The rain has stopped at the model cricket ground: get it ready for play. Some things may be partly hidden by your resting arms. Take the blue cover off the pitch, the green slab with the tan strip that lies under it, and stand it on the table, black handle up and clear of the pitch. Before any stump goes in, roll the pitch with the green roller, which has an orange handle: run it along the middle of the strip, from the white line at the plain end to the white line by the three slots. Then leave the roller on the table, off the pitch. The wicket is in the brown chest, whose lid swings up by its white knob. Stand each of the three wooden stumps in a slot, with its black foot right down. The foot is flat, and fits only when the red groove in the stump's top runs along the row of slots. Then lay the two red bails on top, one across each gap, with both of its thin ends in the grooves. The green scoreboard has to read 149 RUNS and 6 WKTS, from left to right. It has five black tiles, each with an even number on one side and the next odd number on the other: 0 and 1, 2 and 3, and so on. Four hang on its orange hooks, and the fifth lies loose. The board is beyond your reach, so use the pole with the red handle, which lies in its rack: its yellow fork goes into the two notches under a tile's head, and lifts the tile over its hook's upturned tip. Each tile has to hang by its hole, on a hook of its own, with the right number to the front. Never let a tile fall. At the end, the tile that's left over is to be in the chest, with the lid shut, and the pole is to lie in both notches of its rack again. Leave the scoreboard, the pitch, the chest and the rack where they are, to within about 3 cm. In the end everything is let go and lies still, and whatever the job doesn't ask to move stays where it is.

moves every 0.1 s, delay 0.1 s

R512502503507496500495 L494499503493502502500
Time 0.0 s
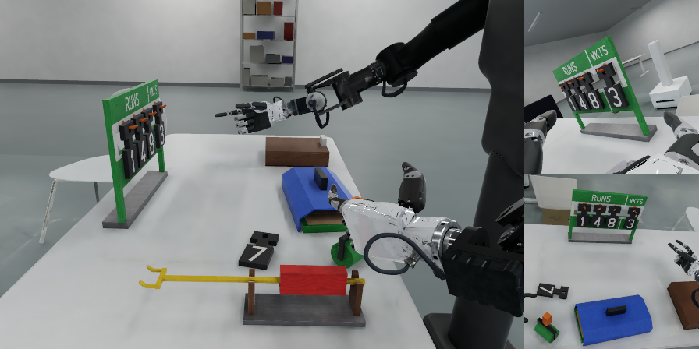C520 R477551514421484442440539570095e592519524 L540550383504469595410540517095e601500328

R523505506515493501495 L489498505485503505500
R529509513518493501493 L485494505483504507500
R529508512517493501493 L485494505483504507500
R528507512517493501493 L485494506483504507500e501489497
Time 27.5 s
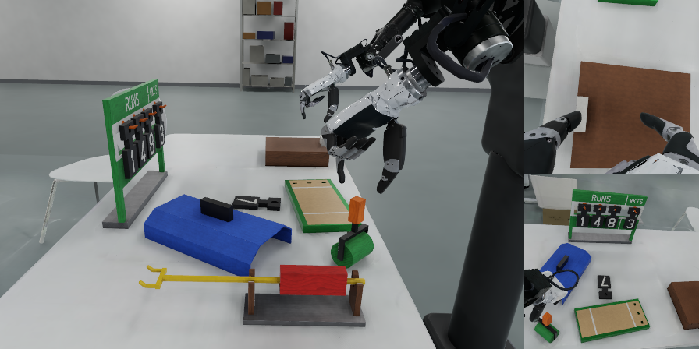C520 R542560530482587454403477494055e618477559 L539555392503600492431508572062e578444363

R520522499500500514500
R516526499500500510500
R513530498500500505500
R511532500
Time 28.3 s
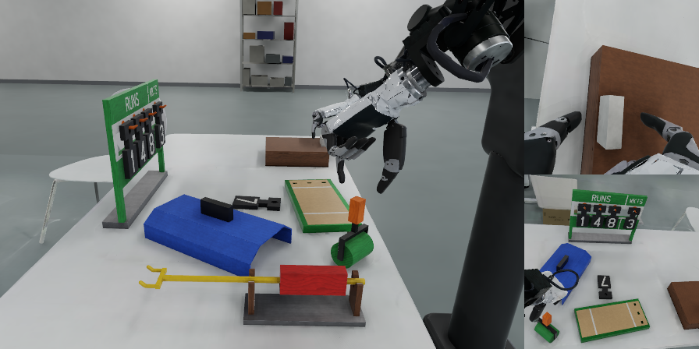C520 R548576530468583454408461493054e622494559 L539555392503600492431508572062e578444363

R501501500500500500493
R500500500500500500493
R501501500500500500493
R500500500500501500493
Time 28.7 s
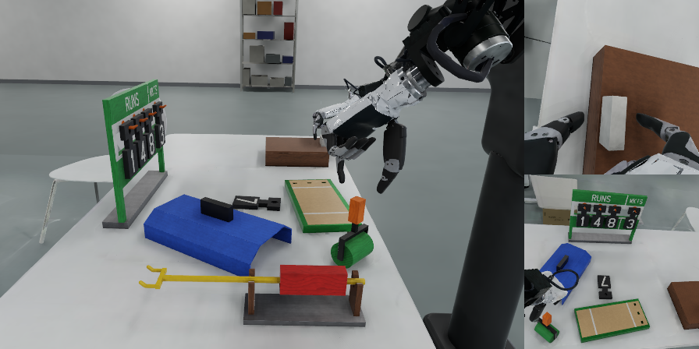C520 R548576530468583454408461494043e622494559 L539555392503600492431508572062e578444363

R500500500500500500493
R500500499500500500493
R500500501500500500493
R500500500500500500493
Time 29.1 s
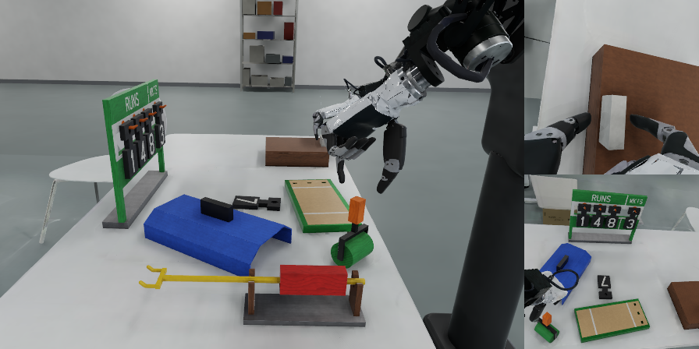C520 R548576530468583454408460493032e622494559 L539555392503600492431508572062e578444363

R500500501500500500493
R500500500500500500493
R500500500500500500493
R500500500500500500493
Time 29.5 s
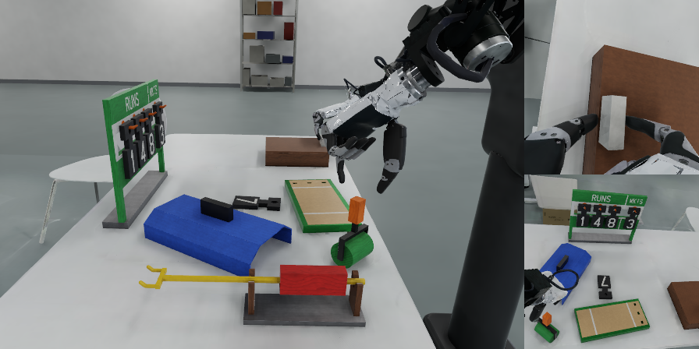C520 R548576530468583454408461494019e622494559 L539555392503600492431508572062e578444363

R500500500500500500494
R500500500500500500495
R500500500500500500495
R500500500500500500495
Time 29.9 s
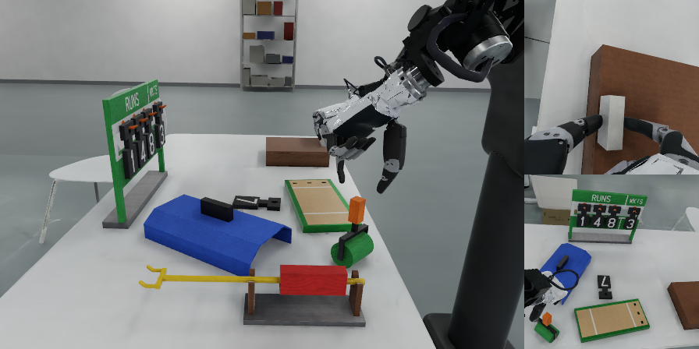C520 R548576530468583454408460494015e622493559 L539555392503600492431508572062e578444363

R500500500500500500495
R498489500500500492507
R496477500500500484500
R490467501500500484500
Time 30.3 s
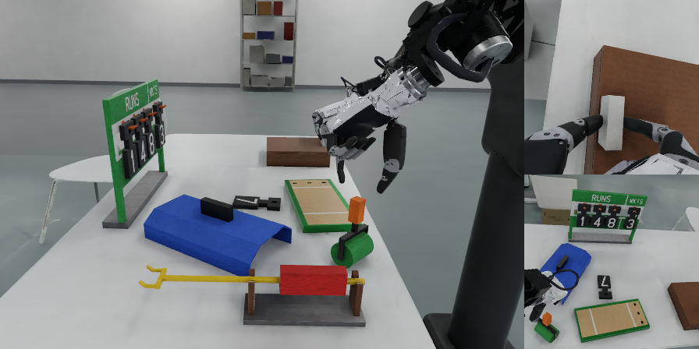C520 R548573529479586453404474494014e622488560 L539555392503600492431508572062e578444363

R487466502500500485500
R484467502500500485500
R482468502501500485500
R480469502501500485500
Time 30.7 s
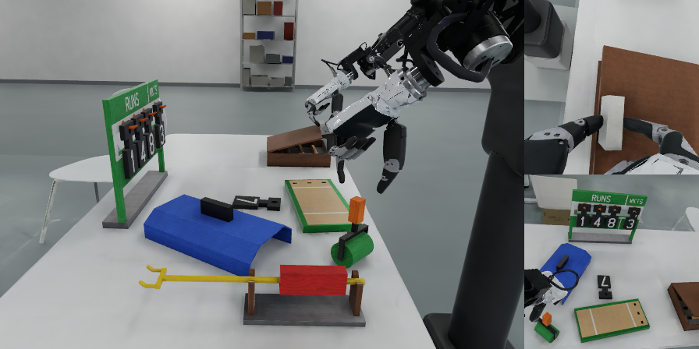C520 R545562529504588453400501494014e620479560 L539555392503600492431508572062e578444363

R478470502500500485500
R475472501500500485500
R473473500500500485500
R472475498500500485500
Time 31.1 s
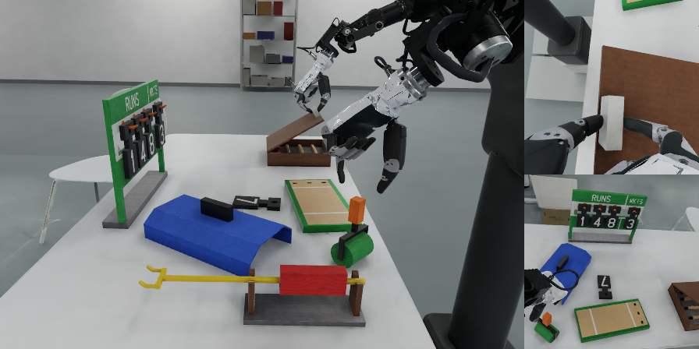C520 R538552531527584454404528494014e610478556 L539555392503600492431508572062e578444363

R471476497500499485500
R480485496500499493500
R488493494
R496496497
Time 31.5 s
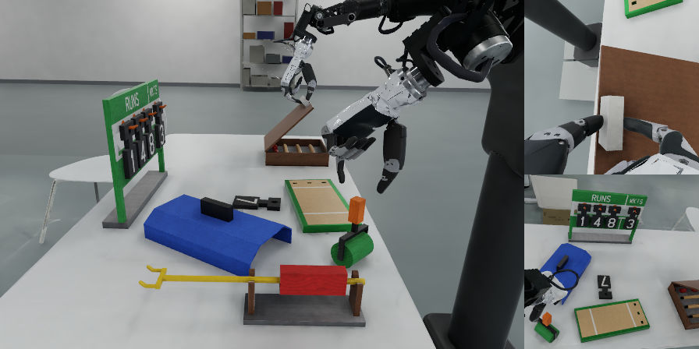C520 R532547531539580454409541494014e598478550 L539555392503600492431508572062e578444363

R497496498
R497496498
R497496498
R497497498
R498498499
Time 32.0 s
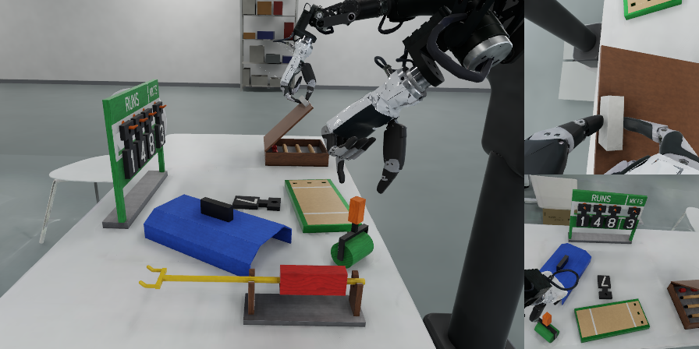C520 R531546530539580454409541494014e598478550 L539555392503600492431508572062e578444363

R499498499
hold
hold
hold
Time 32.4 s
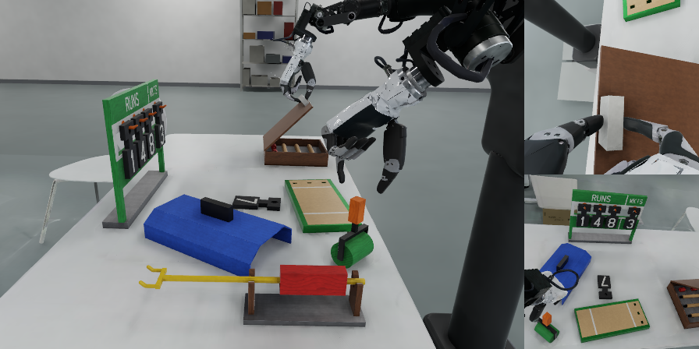C520 R531546530538580454409540494014e598478550 L539555392503600492431508572062e577445363

hold
L500508500
L500515501
L502520500
L502521500
L502521500e490520493
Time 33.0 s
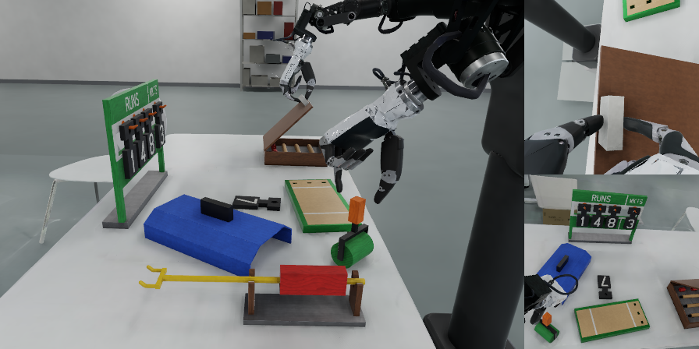C520 R531546530538580454409540494014e598478550 L538561392503600493431507572062e573449363

L503520500e491520491
L503513496500498498460
L502505499500499499460
L500501500500500500460
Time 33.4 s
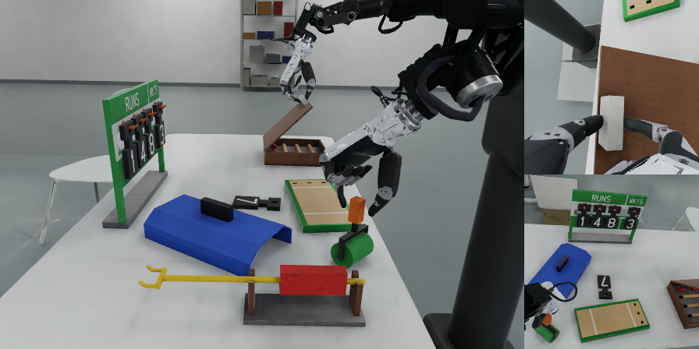C520 R531546530538580454409540494014e598478550 L539566392503600493431508572026e571454362

L501501500500500500478
L501501500500500499488
L501501500500500499488
L501501500500500499488
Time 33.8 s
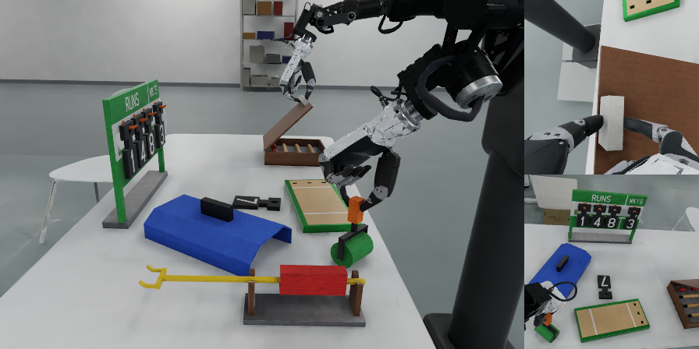C520 R531546530538580454409540494014e598478550 L539566392503600493431507572018e572453362

L501488500
L501475500
L494471512500506502490
L493475522501512502490
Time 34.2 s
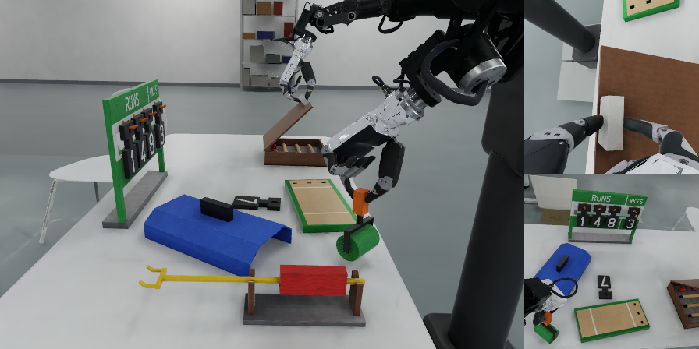C520 R531546530538580454409540494014e598478550 L539559394505600492433509574018e574450361

L493485529501516502490e502494506
L492493531500517502490
L494499530499518500490
L495501530499518500490
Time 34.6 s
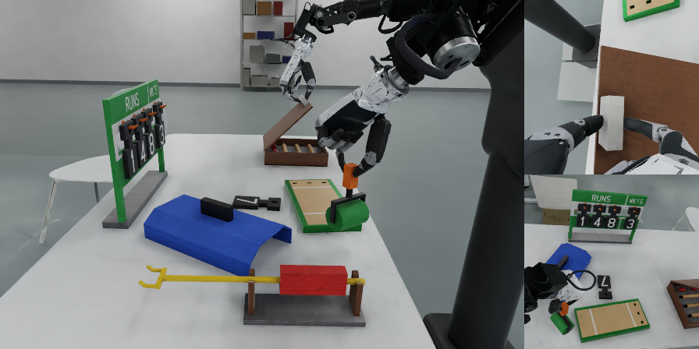C520 R531546530538580454409540494014e598478550 L537555407502600492454508588018e574447365

L494501531500518501490
L495501532500518500490
L495501529500517500490
L496502524500514501490
